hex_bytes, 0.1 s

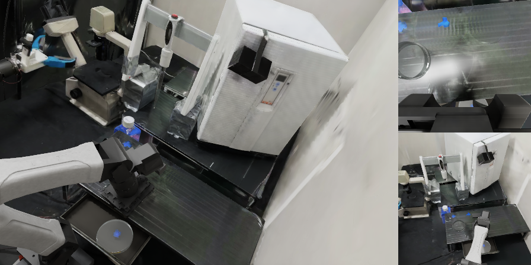R -23 687 413, 20 93 30, 83 1 -56, 43. Camera 699, 19 64 74, 96 -28 0

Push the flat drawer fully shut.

7E380E7987EE7EE837674
